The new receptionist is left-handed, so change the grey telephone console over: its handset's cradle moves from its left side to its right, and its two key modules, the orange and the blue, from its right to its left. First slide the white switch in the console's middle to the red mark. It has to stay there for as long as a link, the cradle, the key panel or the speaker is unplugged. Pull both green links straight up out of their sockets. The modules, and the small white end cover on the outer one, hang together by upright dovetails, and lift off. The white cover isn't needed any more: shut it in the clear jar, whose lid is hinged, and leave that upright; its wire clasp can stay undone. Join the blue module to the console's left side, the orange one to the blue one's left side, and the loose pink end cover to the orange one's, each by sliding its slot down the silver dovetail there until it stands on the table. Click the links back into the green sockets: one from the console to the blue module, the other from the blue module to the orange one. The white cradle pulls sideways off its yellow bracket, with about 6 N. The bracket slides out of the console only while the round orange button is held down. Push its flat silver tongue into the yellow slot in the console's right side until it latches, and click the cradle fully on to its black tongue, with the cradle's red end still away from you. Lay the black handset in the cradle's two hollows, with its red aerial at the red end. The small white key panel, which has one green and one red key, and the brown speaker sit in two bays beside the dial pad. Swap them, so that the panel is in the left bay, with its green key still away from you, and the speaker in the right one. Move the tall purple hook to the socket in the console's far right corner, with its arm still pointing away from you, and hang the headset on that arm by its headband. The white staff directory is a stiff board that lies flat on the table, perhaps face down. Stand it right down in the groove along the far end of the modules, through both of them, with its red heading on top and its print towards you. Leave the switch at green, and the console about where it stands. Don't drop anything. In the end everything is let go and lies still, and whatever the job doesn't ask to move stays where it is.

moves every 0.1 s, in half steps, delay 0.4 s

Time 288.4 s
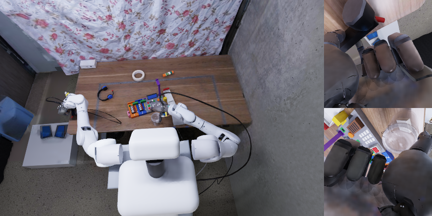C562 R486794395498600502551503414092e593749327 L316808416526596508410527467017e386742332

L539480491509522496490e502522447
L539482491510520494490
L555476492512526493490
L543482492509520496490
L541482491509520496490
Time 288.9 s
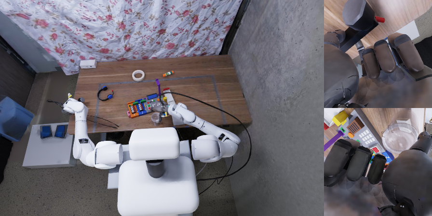C562 R486794395498600502551503414092e593749327 L329803415533594510407534490017e383747314

L557478495512528493490
L541480493509520496490
L539480491509520496490
L557476495514528493490
L543482494509520496490
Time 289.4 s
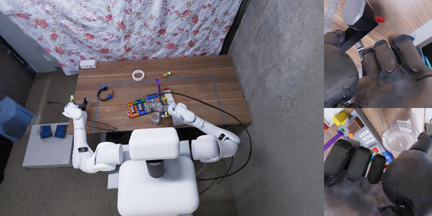C562 R486794395498600502551503414092e593749327 L342799414542590511409540513017e384750303

L539482491509518496490
L557476495512526493490
L541482493510520494490
L538482495509520496490
L554478496514526495490
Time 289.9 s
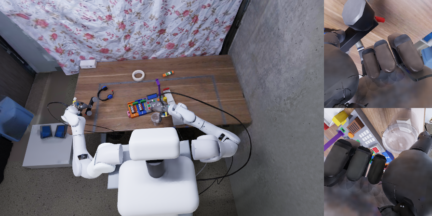C562 R486794395498600502551503414092e593749327 L355794413549587509417543534017e385752294

L544482496510522494490
L543484494510520494490e495494485
L552478496512526493490
L538486495509520498490
L538484495509520496490
